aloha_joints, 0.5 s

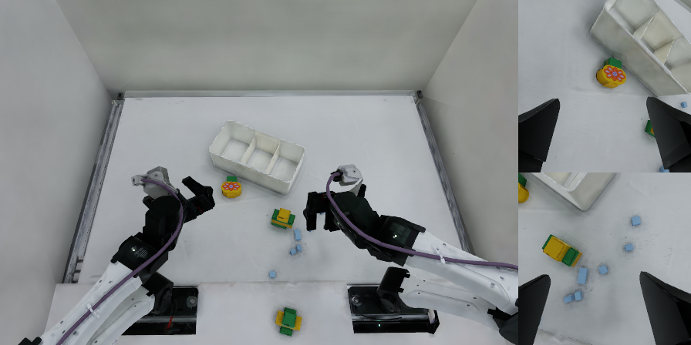R joints 55 49 37 -28 29 32, 202 -130 163, 78 28 -56, 24 -96 -15, 94. L joints -32 32 23 -14 -24 -42, 243 214 163, 93 -8 -37, 12 -86 50, 95. Camera -173 42 969, 52 -1 -86, -1 -100 0
[-0.550, 0.554, 0.394, -0.253, -0.427, -0.732, 1.00, 0.968, 0.850, 0.653, -0.489, 0.511, 0.555, 1.00]

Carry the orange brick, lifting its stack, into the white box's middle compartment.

[-0.550, 0.554, 0.394, -0.253, -0.427, -0.732, 1.00, 1.321, 0.801, 0.609, -0.661, 0.694, 0.789, 0.57]
